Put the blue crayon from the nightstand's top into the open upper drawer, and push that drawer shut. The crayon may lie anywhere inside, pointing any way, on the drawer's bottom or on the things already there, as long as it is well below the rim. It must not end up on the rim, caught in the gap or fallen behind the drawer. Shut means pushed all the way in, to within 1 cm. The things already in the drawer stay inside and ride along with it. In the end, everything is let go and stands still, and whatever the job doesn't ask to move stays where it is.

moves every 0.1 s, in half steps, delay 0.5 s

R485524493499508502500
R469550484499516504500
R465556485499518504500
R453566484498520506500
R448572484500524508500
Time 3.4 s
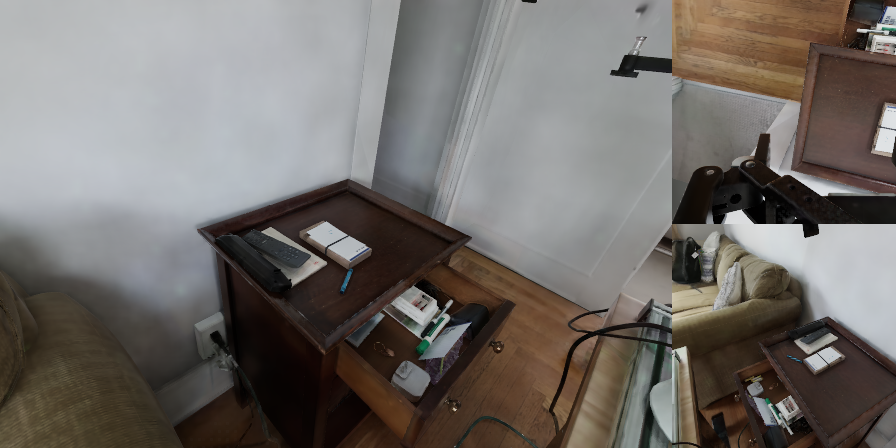C531 R581488408511596524439526425088e629423285

R444578483499526510500
R455558489500520508500
R455560489500522508494
R452562487500524508494
R444572483499526510500
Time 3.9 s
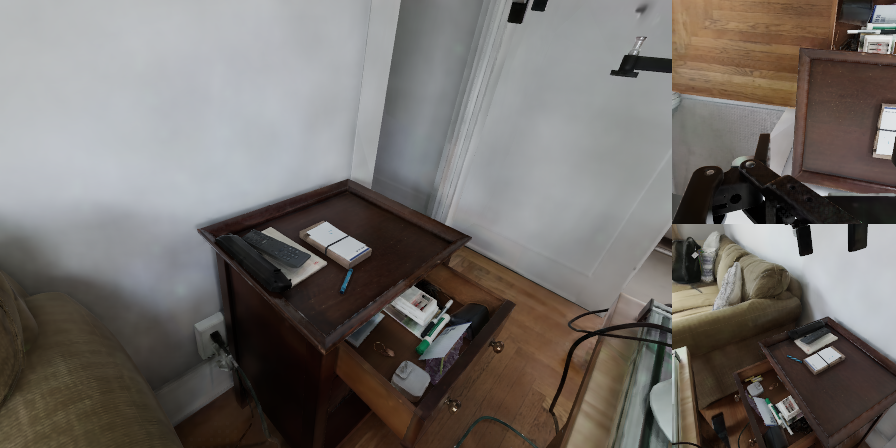C531 R577496405513597521433524430088e628423286

R454558486500520508500
R454562486500522508500
R452566486500524508500
R444574483499528510500
R456560487500520508500
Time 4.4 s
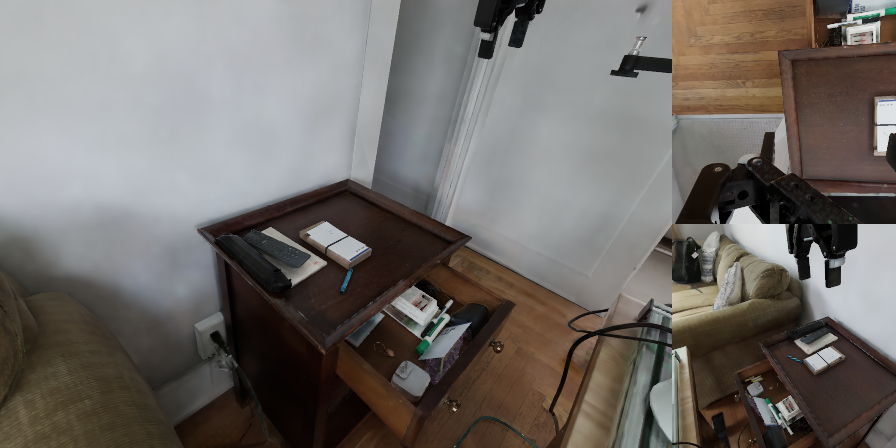C531 R568510401513598517422521442082e624422290

R454562486500522508496
R450566485499524510500
R445574481497528510500
R454560486498520508500
R452562486498522508500
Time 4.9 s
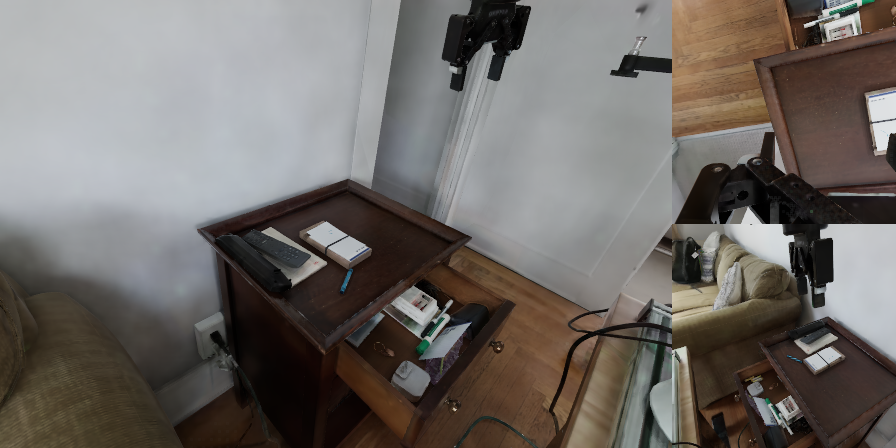C531 R562521398513598515414518452082e620422294

R450566485500524508500
R445576481499528510500
R455560484498522508500
R455564484498522508496
R450566485497524510500
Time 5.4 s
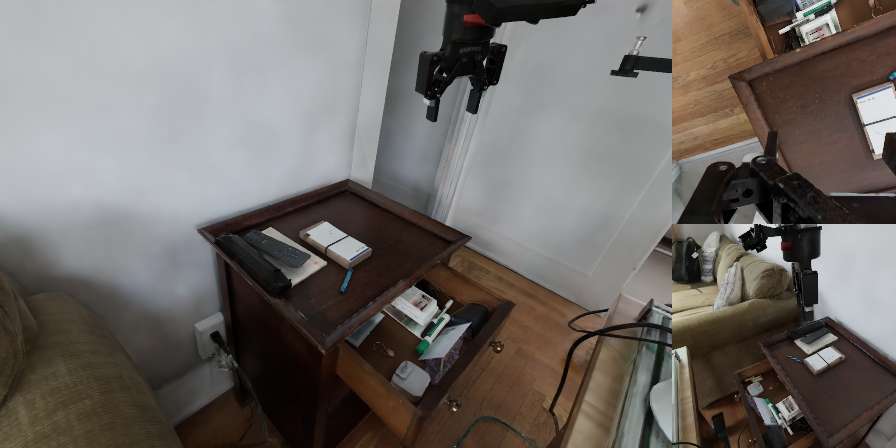C531 R554533395512599511408515464078e614422300

R444574483497528510500
R454560486498522508500
R453564484498522508500
R448566484498524508500
R443574483497528510500
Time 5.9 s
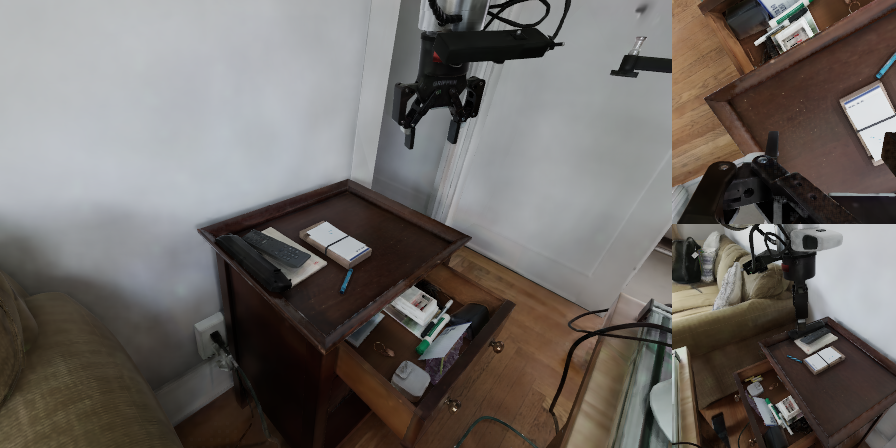C531 R547546391510599508403512478074e608423307

R452560487498522508500
R450564487498520508500
R447566490498522508500
R439574488498524508500
R448558491498518506500
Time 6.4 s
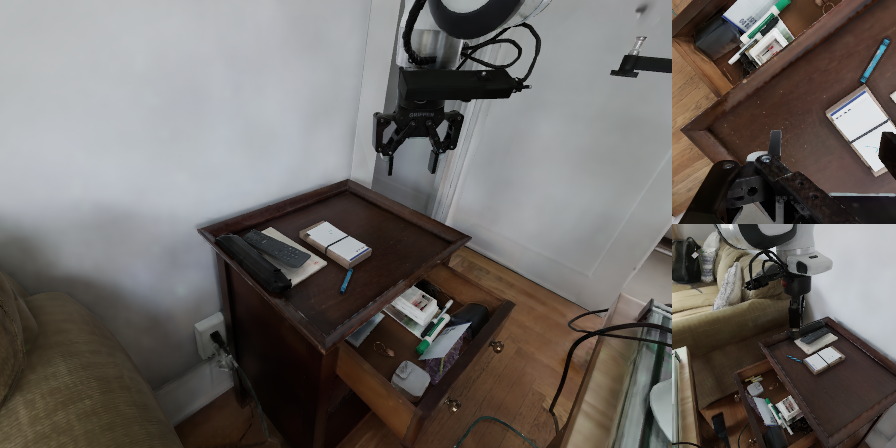C531 R540557388508599506401509490074e602425313

R448564493498520506494
R446570492498522508494
R442578491498524508500
R452564494498518506500
R454570494498522508500
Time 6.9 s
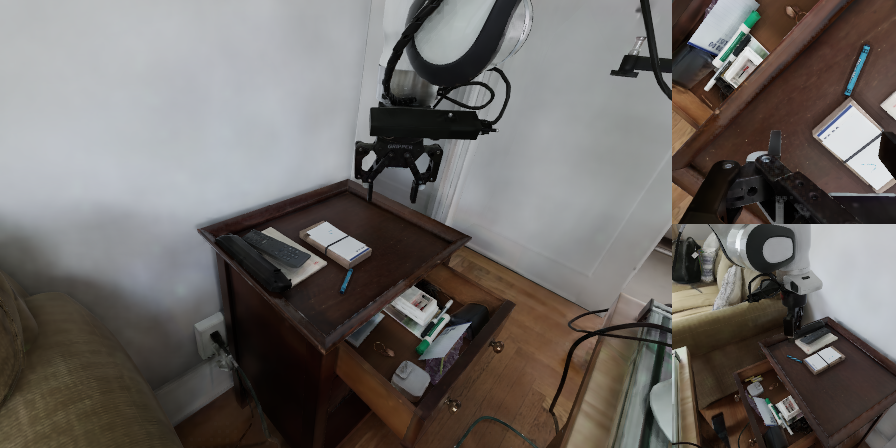C531 R532571383506600503400506504074e594429321

R455572497498526508500
R459574498498526508500
R462568501498524506500
R467562505500518506500
R472552508501512504500
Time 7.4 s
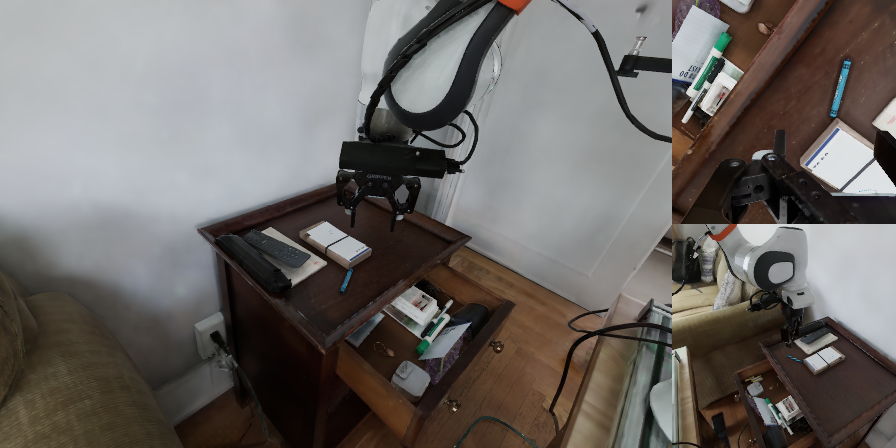C531 R526582380504600501401504514068e587434327

R479542508501506502500
R483534509
R483526509
R484522510503504503500
R484522510503504503500
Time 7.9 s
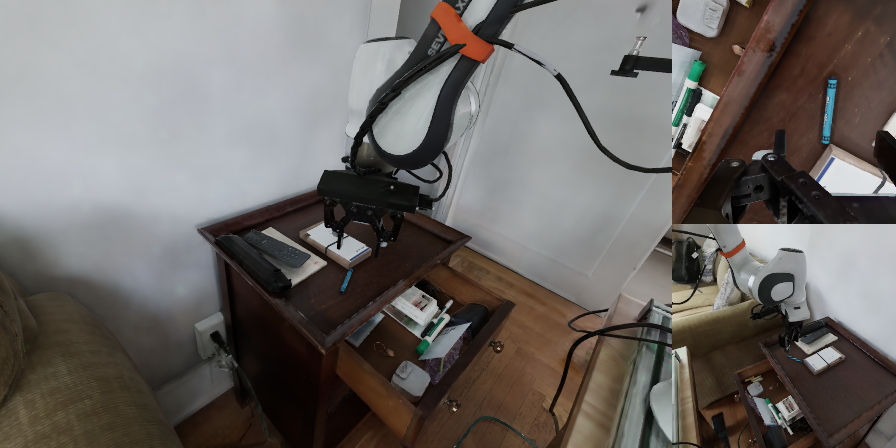C531 R521595378501600499404502526068e579441333

R486522511
R487522509
R487516509
R489510509
R488504511
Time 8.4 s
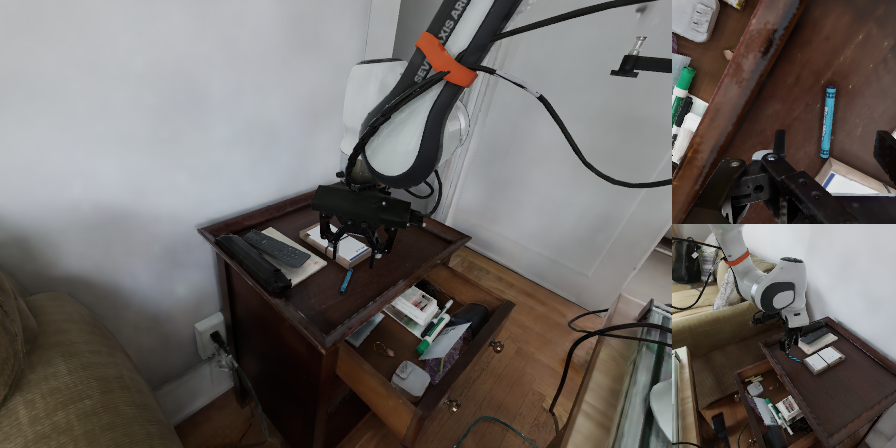C531 R520600377501600499404502527068e576444336

R490502512
R490502512
R491502510
R491502508
R494502505
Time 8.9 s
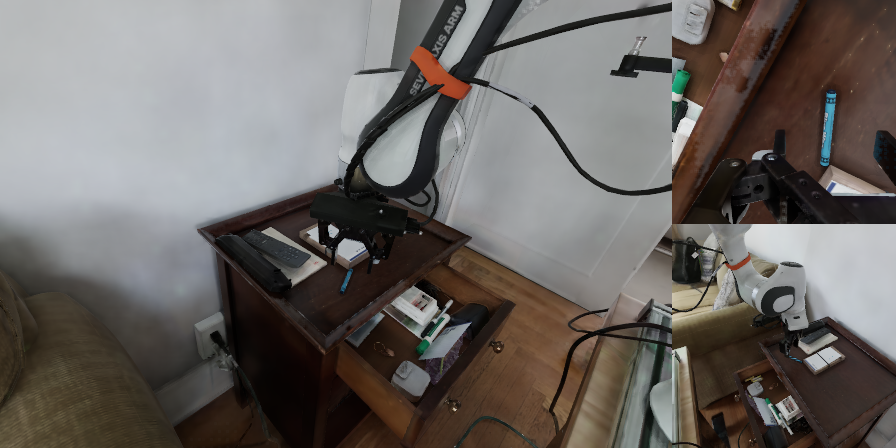C531 R520603377501600499404501527068e574446337

hold
hold
hold
hold
hold
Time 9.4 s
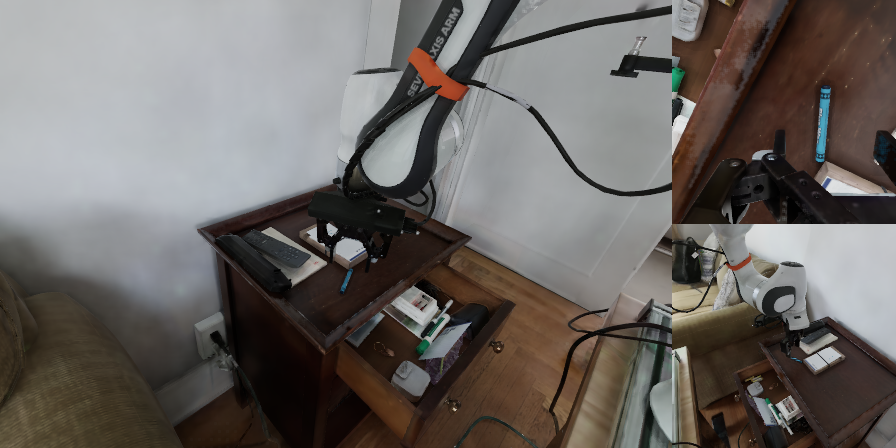C531 R519603379500600500404500528068e574446337

R501512502500500500473
R503526505500500500473
R502536507498500499463
R500540506498500499473
R498532506498500501483
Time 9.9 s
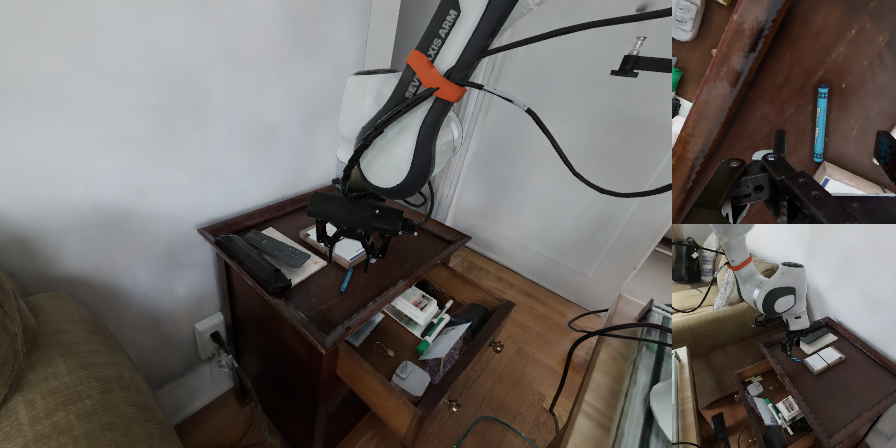C531 R518603379500600500404500529068e573447337

R498528506499500502492
R498522506
R501516504
R499514504
R499514502
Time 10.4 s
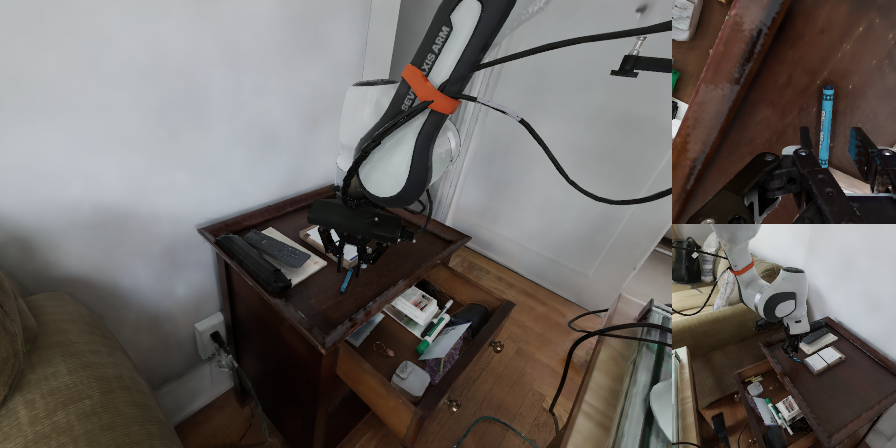C531 R519608379501600500404501529027e572450339

R499512502
R499510502
R499510502
R499508502
R499506502
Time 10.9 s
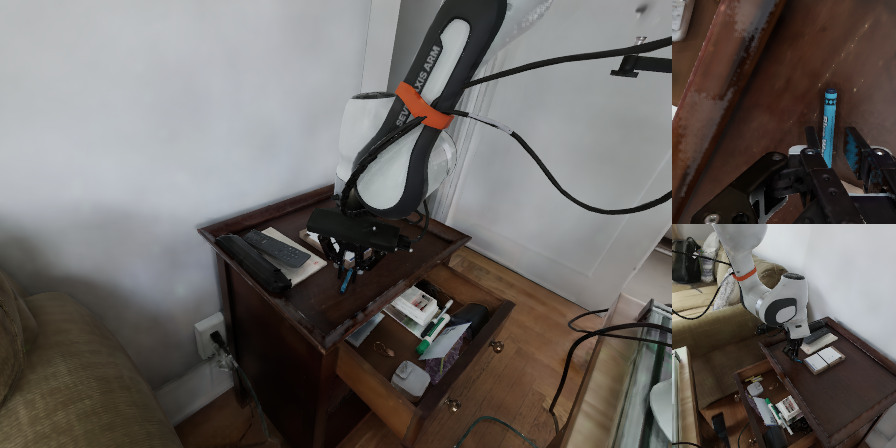C531 R519611380500600500405500530026e570452340

R499504502
hold
hold
R500500500500498500474
R502500501500498500474
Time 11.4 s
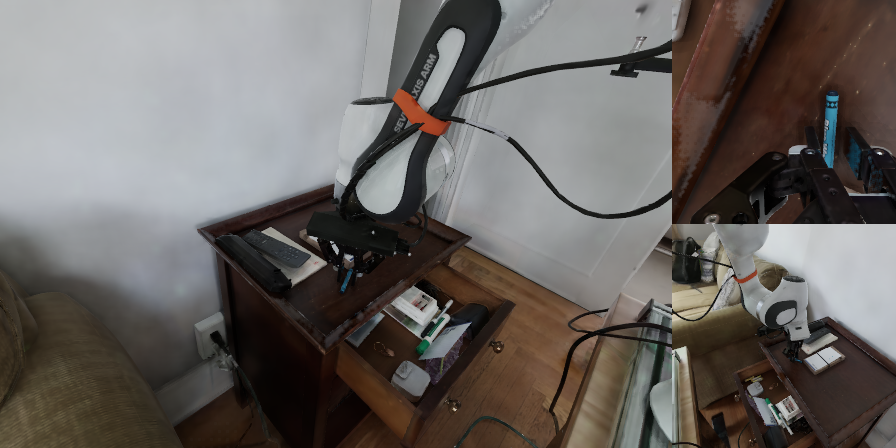C531 R519613380500600500405500530026e569454341

R502500501500498500478
R502500501500498500488
R502500501500498500493
R500500500500498500493
R500500500500498500493
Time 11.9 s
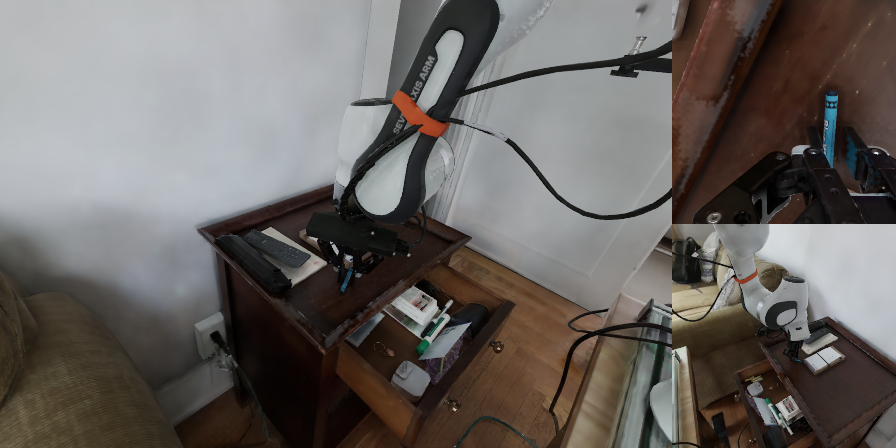C531 R518613380500600500405500530012e569454341

hold
hold
hold
hold
hold
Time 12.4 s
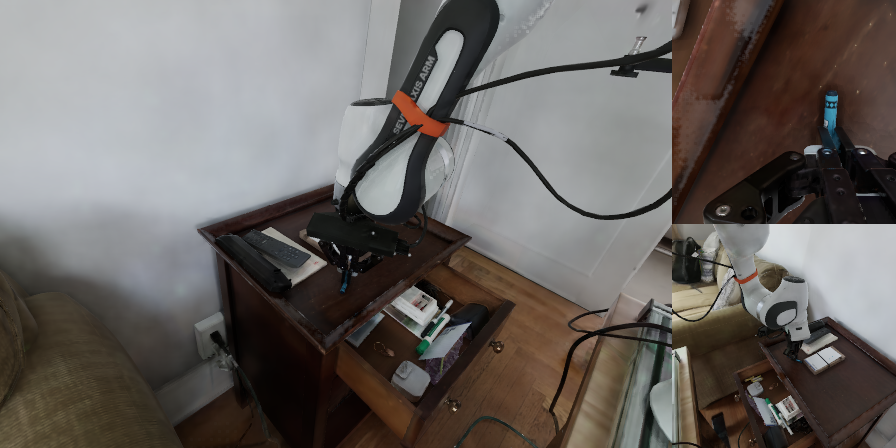C531 R519613380500600500404500529007e569454341

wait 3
R502474499500494500493
R502448499500488500493
R507426496502476501493
R516410490502464499493
R532410476503456497493
R548418466501454496493
R561434456501452496493
R571448451502452494493
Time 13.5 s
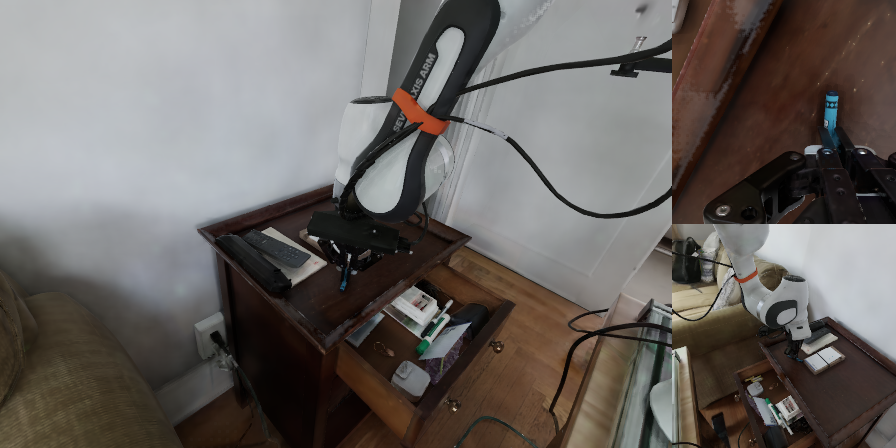C531 R518611381499600501403499525007e570453340

R579464445503450497493
R580476443504450499493
R581486439504450501493
R584492437504450501493
R585496440506452502493
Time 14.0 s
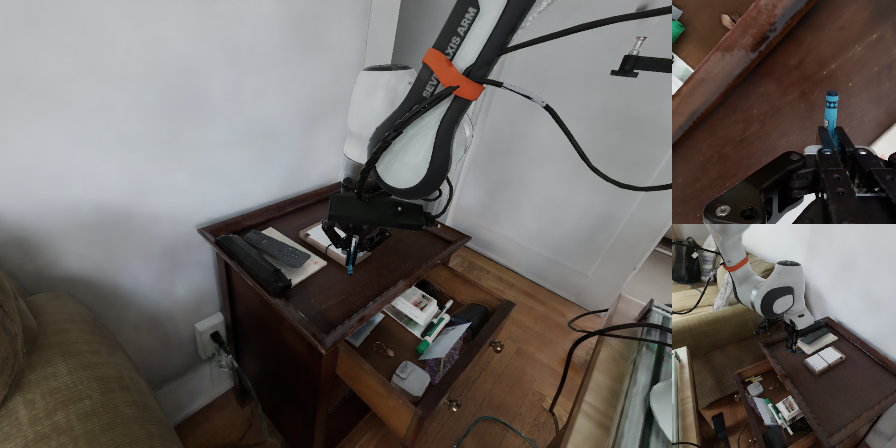C531 R521600379498600504400498494007e577444336

R586498442506452502493
R582500443506454500493
R571500446504460499493
R556498452504466501493
R538494465504476501493
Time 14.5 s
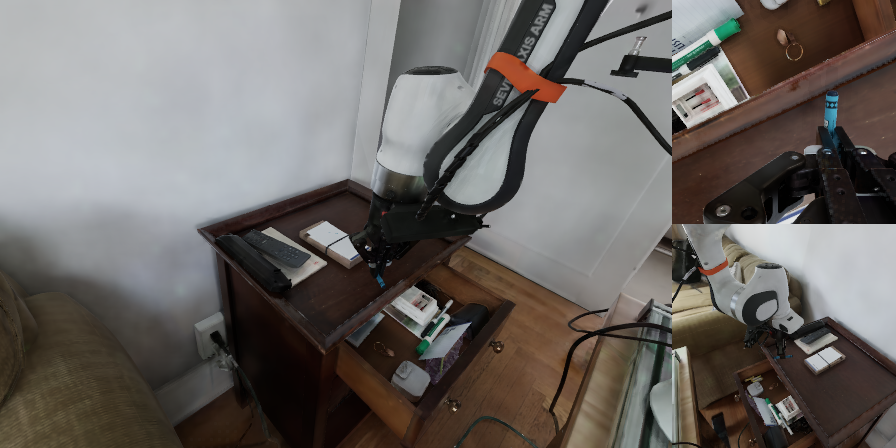C531 R534600369496600505407499463007e581440334

R531494472504480501493
R528496475502482501493
R526498475502484501493
R526500476502486501493
R523500478500488500493
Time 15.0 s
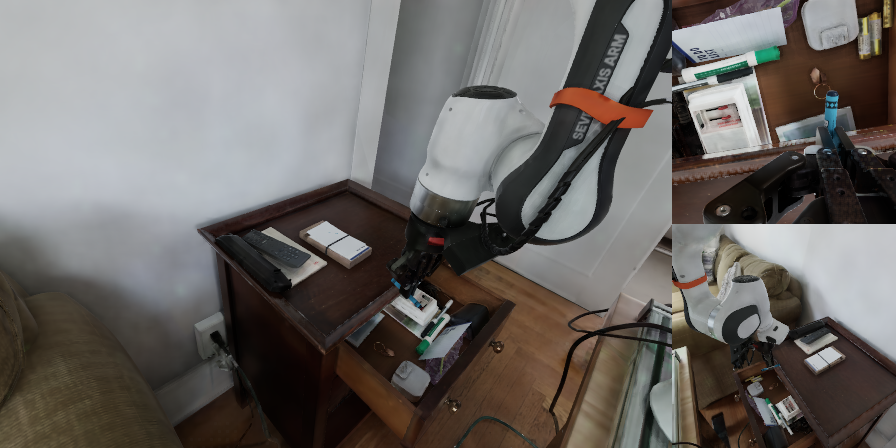C531 R546603362495600507419500441007e581439332

R521502477500488500493
R521504479500488500493
R522504482500490500493
R517502484500492500493
R512500487
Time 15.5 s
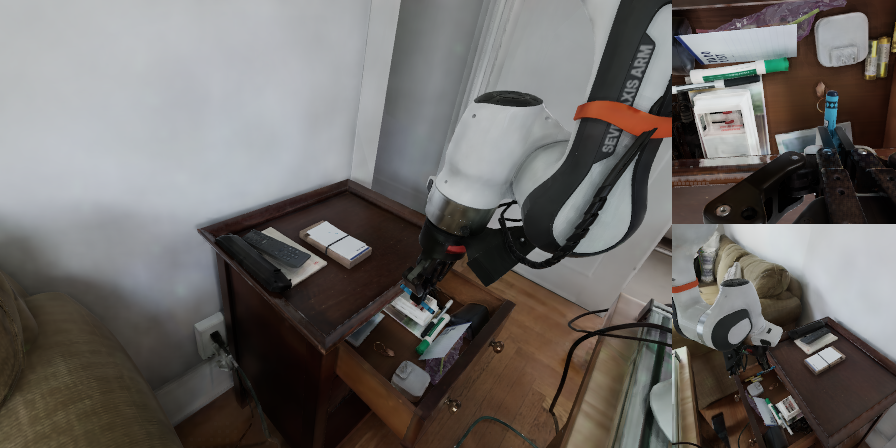C531 R549603360494600508424501435007e579439329

R508500488
R507498490
R507498490
R507498492
R504498493
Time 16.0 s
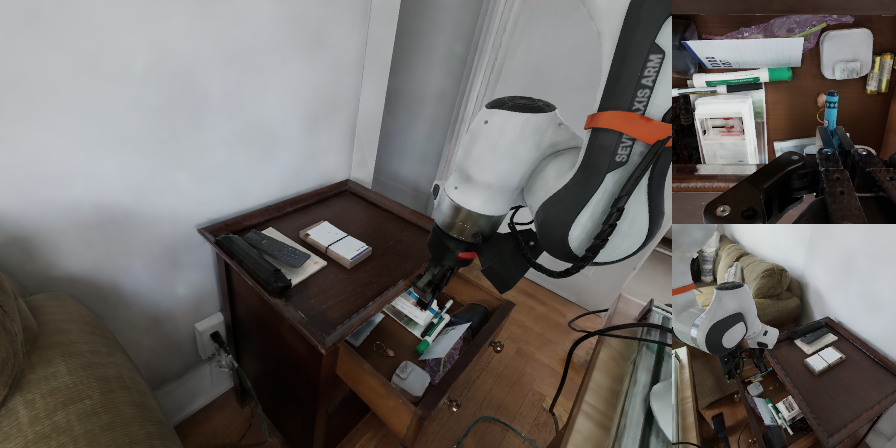C531 R552604358494599508428501430007e577439329

R501498496
hold
hold
hold
hold
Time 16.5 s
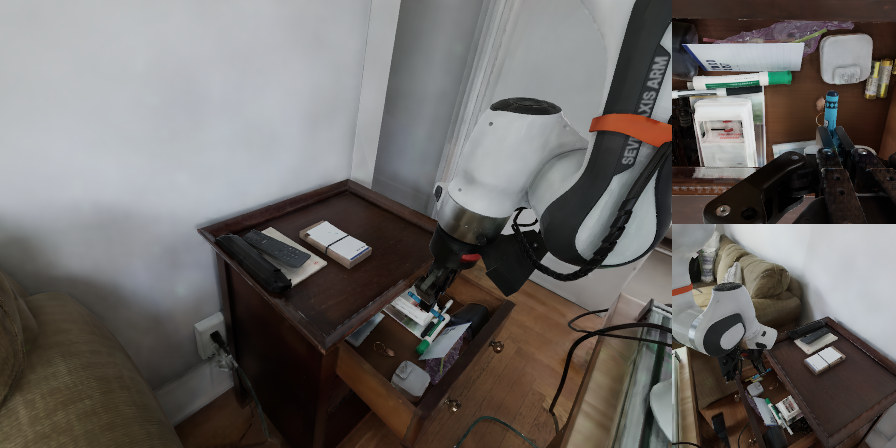C531 R553604357494599508429501429007e577439328

R497528503
R496558507
R496572507499502502493
R494594513
R490610518
R488610519
R483606516
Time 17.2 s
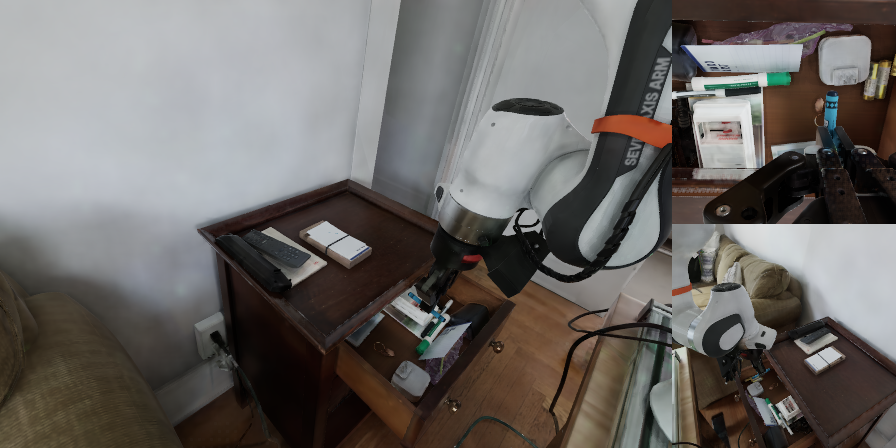C531 R552605356493599508430500429007e574442329

R481598513
R480584511
R483568509
R483558509
R483550507
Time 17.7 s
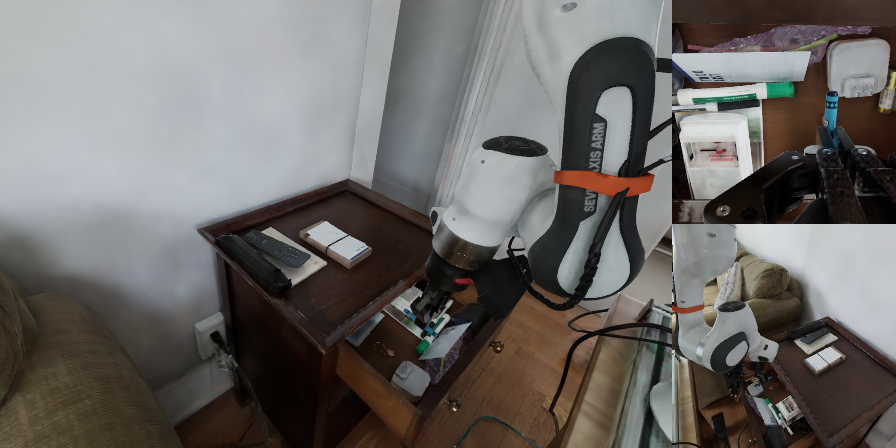C531 R553619358492599507429500429007e564454334

R484544506
R486540504e494536521
R487538502e496534522
R489536503
R491536503
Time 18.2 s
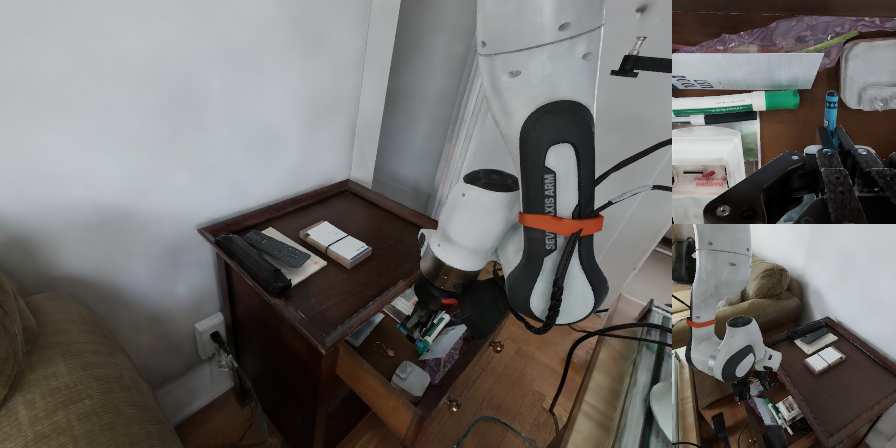C531 R552628359493599507430500429007e557465337

R492530506
R493524504
R493520502
R493516502
R494516500
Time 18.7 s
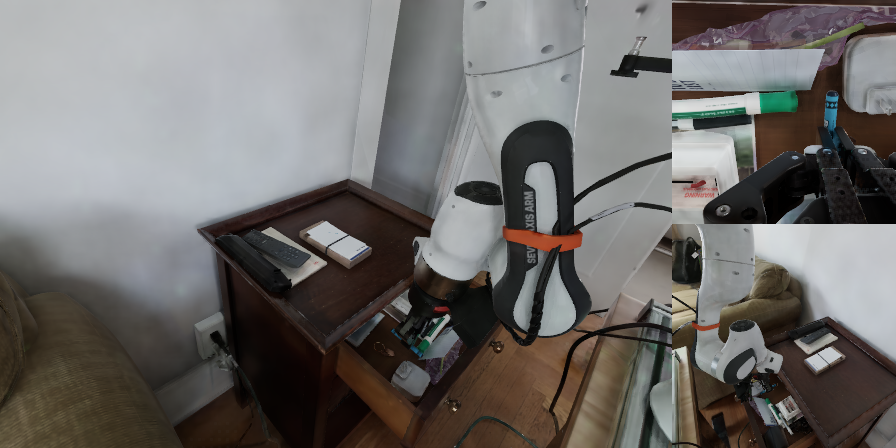C531 R550633360493599508429501429007e555470339

R494514500499502502514
R496514501499502502514
R498510501499502502513
R499506502
hold
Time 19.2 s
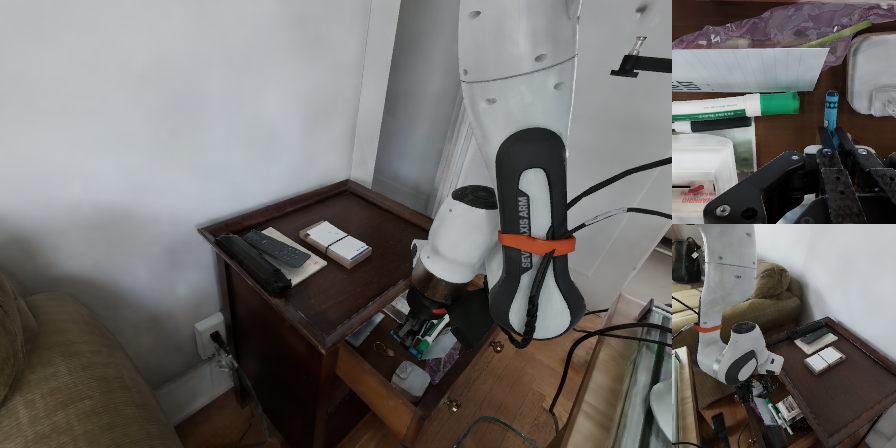C531 R550634360493599508429501429007e555471339

hold
hold
hold
hold
hold
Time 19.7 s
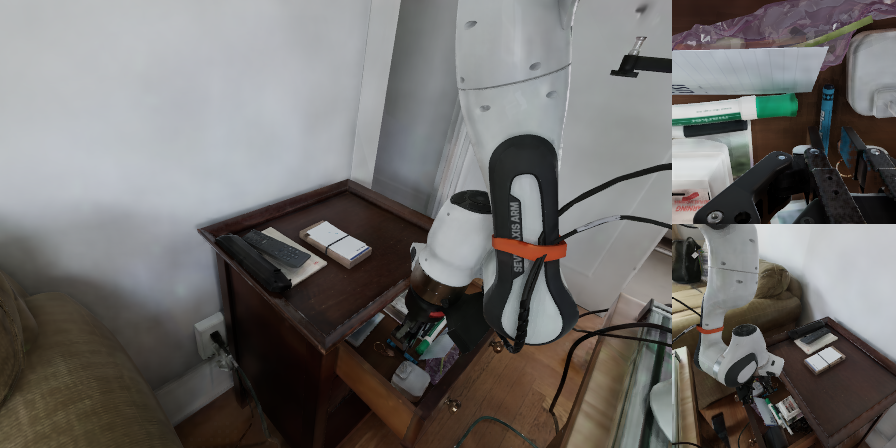C531 R549636360492599508428500430021e555473341

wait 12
R503466497
R506436493
R517396486495498494495
R529366481493498489495
R554376473489498486491
R577394467489498486494
R595418462489500488500
R606450459489498488500
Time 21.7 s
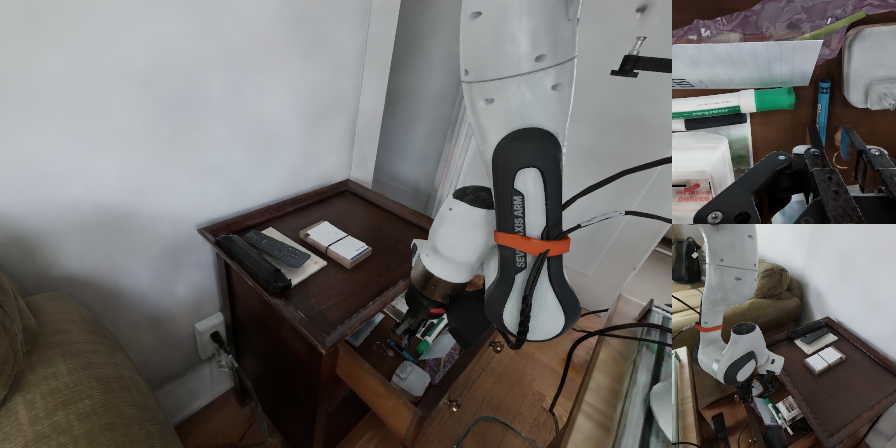C531 R549631360491599508428499430020e559467340

R609474458489498488500
R606488459491498489500
R578494471492498491500
R573500474493498494491
R575506474493496494491
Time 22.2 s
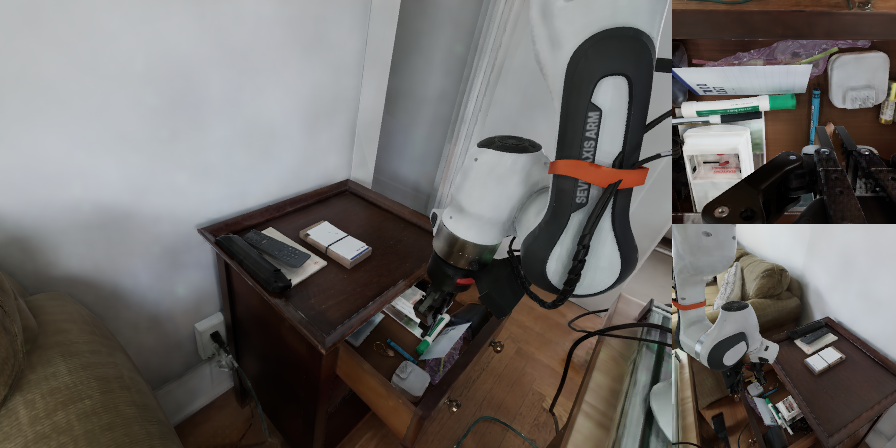C531 R557615355496600504428500430010e570450336

R584510471493496494493
R575538473495498496500
R561566477
R546574487
R532594497e438624561
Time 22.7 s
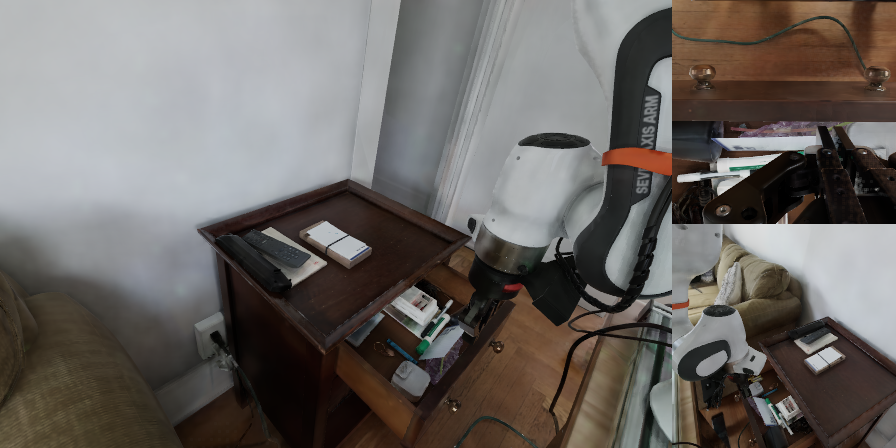C531 R574613348503600498429501430001e574447337

R518608510e442634560
R505590512
R490574518
R482556526
R471538535
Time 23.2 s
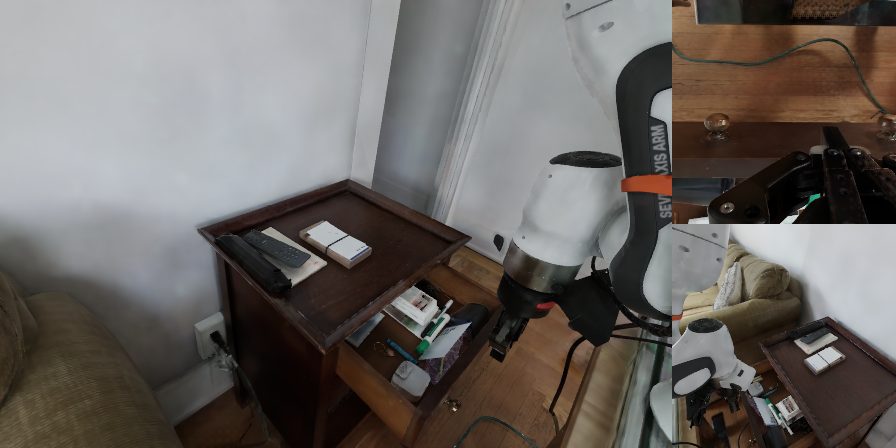C531 R585619343504600496429500430001e569455342

R467526540
R461520547501502504500
R454516555504502507500
R437514571509500511500
R423512583512500514500
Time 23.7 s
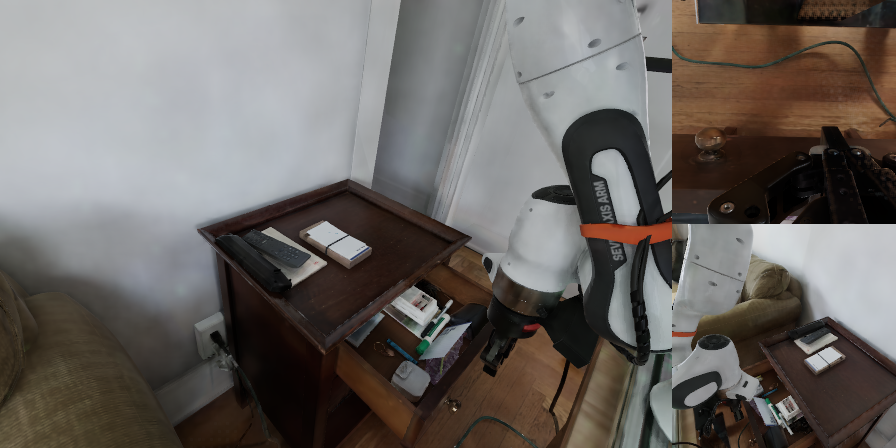C531 R583629345504600497430501429001e563467347

R436510568509502511500e514504517
R432510572511502514500e513506519
R430508573512502514500
R444508560509500511500
R438506567511500514500
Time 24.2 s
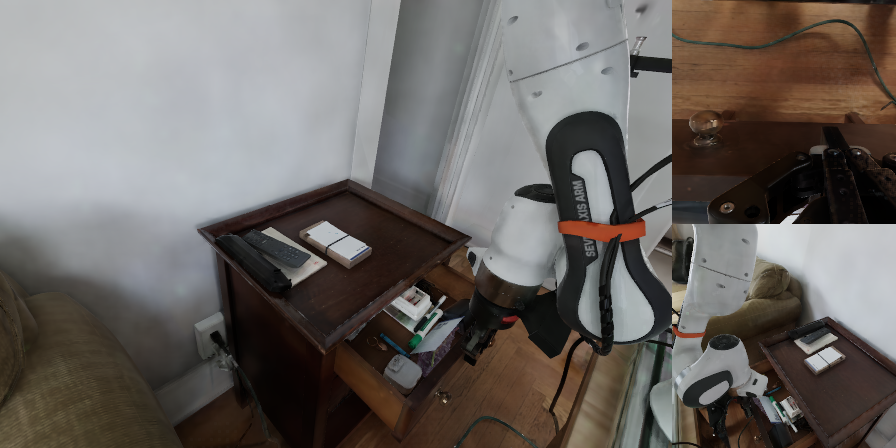C531 R576631353501600500430501428001e564468348

R435508570512500514500
R444508562511500514500
R444508562511500514500e512518522
R447510557509500513500e511520524
R453512553509500513500
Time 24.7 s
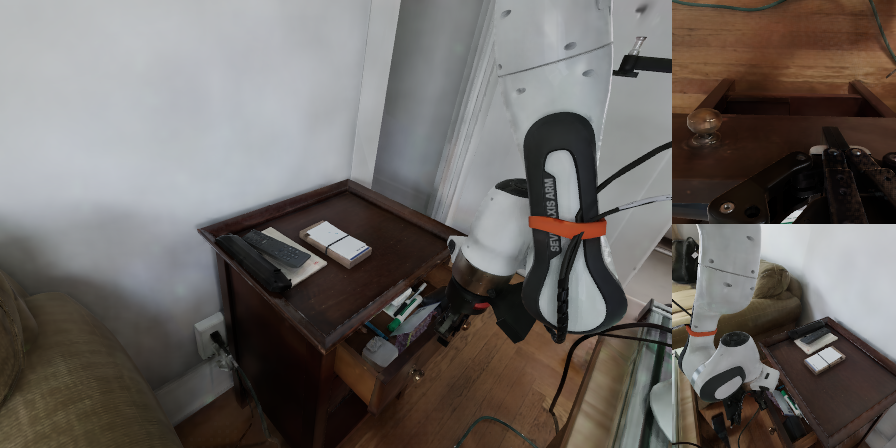C531 R567631362495600506429501429001e564468349

R456512547507498511500
R462512543506498508500
R466512538504498507500
R474512532505500506500
R474512530503500505500
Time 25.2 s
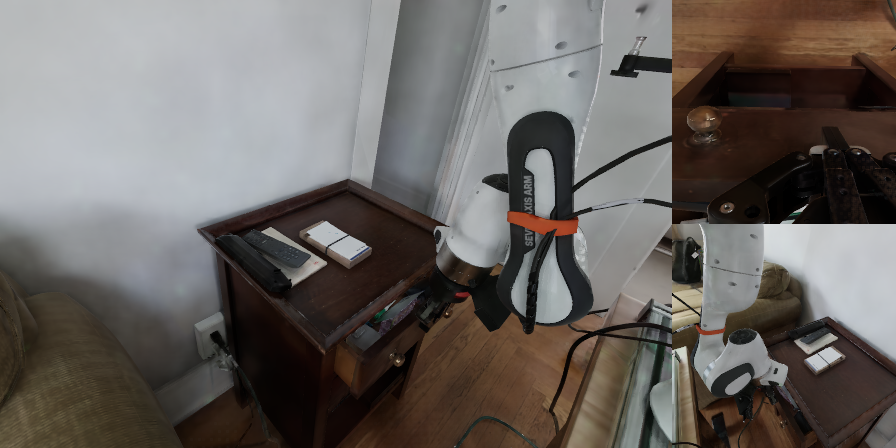C531 R560631369491599511429501430001e565468349

R474512530e514514523
R474512532e516514524
R474512532
R477512527
R483512522
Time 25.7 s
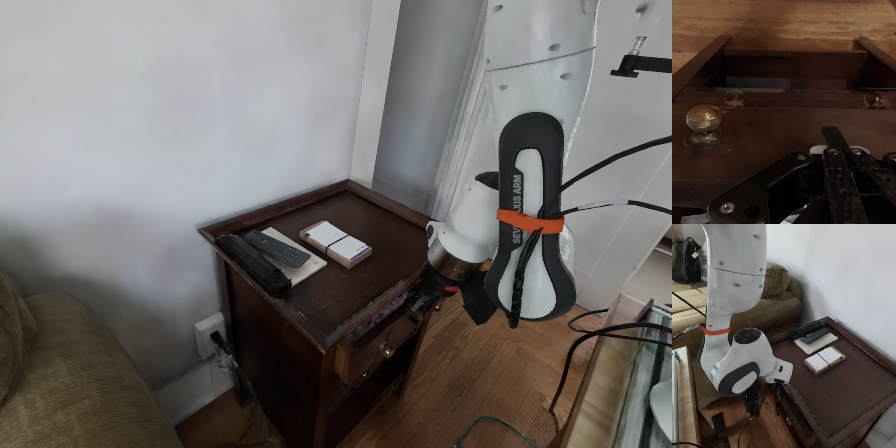C531 R556631373488598513429501429001e565469350

R486512519
R488512517
R489512515
R489512515
R489510515
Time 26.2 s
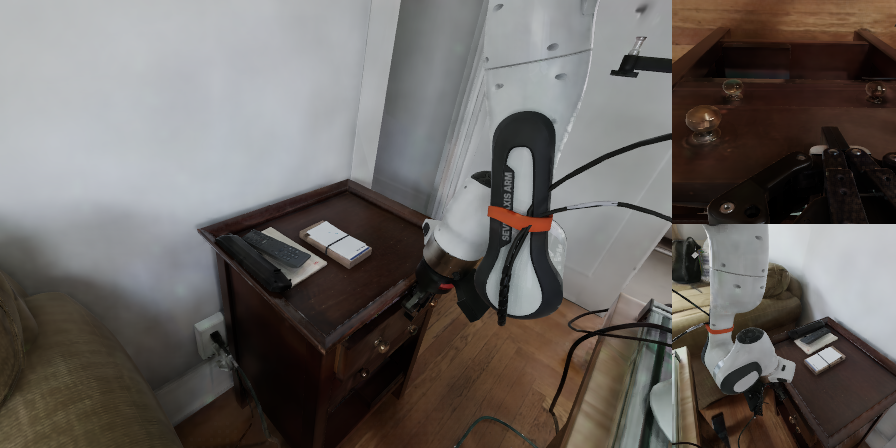C531 R553631375487598514429501430001e566469351

R489510515
R489510515
R509498497497500497514
R528486475492500493514
R546448458488500490539
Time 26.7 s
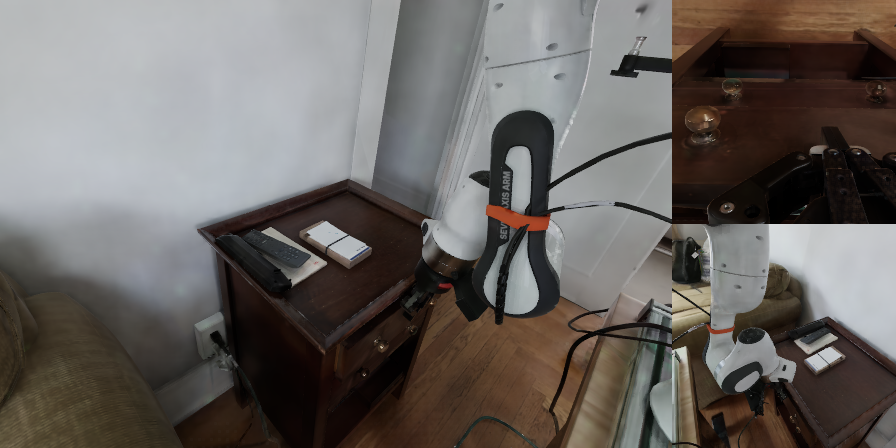C531 R553631376487598514429500429001e567469352

R564412440487498488530
R564372434486498490540
R559344434488498490540
R550372446492500493540
R544380451492500493540
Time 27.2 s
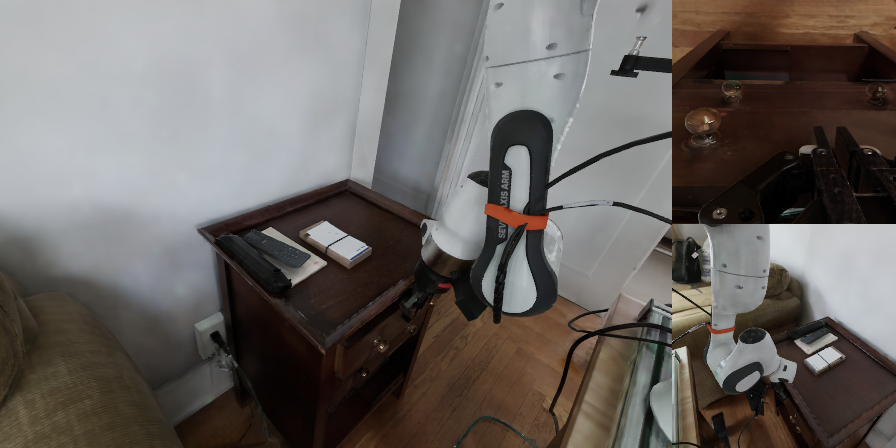C531 R554631375488599512429501430015e569466351

R543392448492498493536
R537422455493498496526
R532448462495500496517
R527472464495500496508
R524488463495500496500
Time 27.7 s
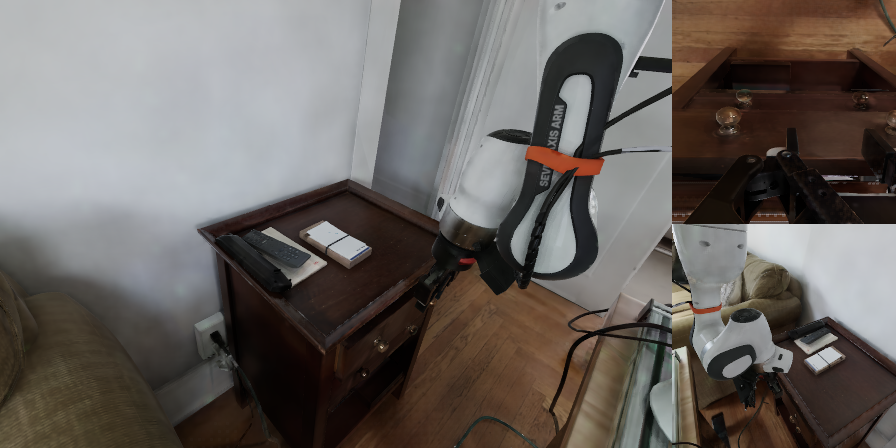C531 R559614371492599509429500430057e578450345

R521496467495498496500
R519498470495498496500
R516496476
R510494486
R506494495
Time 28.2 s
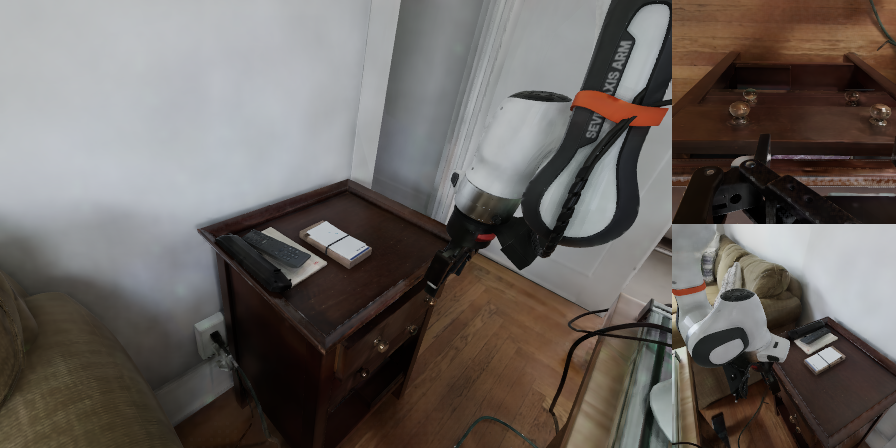C531 R562602369493599508429500430088e588438337

R502494501
hold
hold
hold
hold
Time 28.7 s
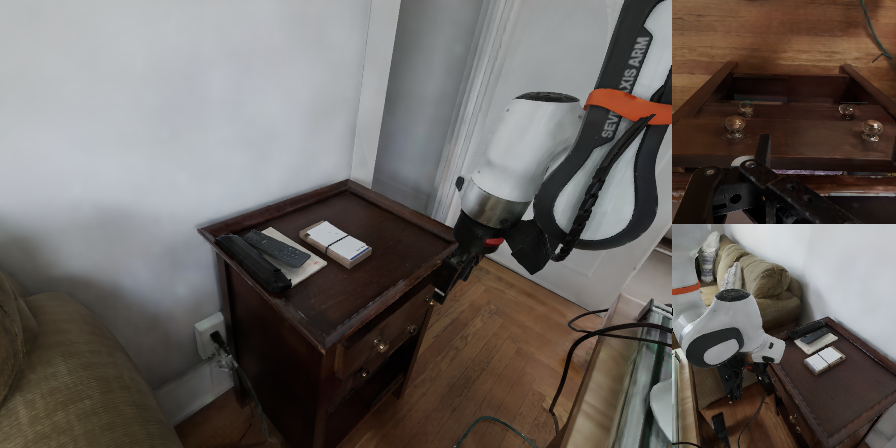C531 R564602365494600505430500428088e589437336

hold
hold
hold
hold
hold
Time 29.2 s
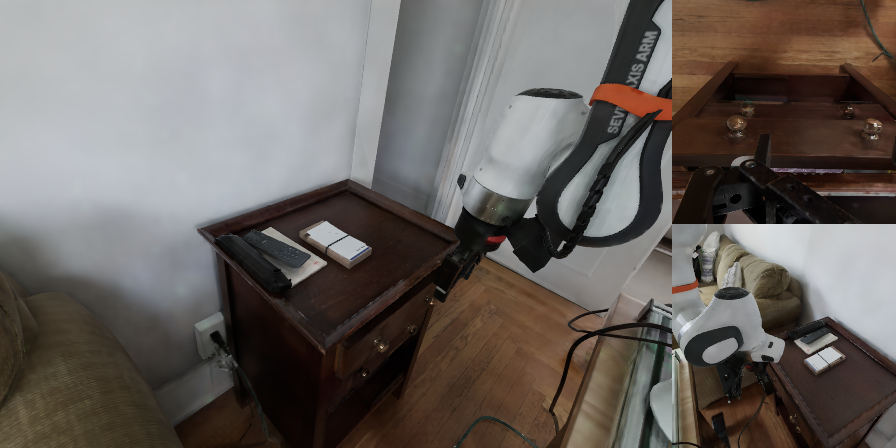C531 R565602365494600506430500429088e590436335

hold
hold
hold
hold
hold
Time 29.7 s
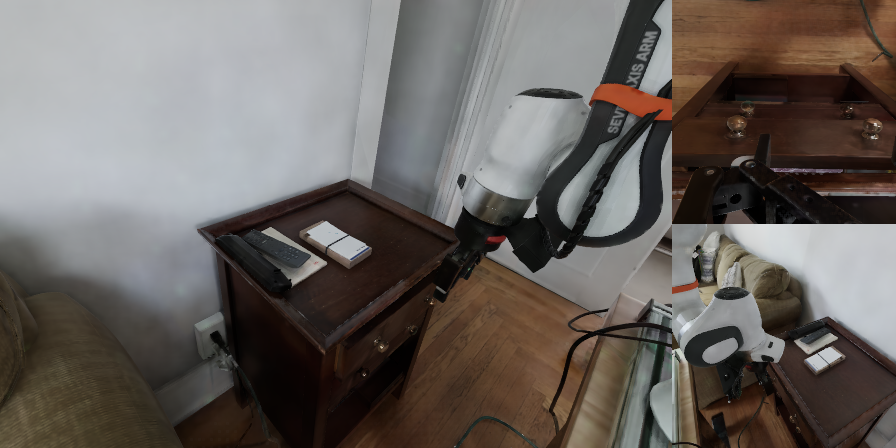C531 R565602365494600506430500429088e590436335

hold
hold
hold
hold
hold
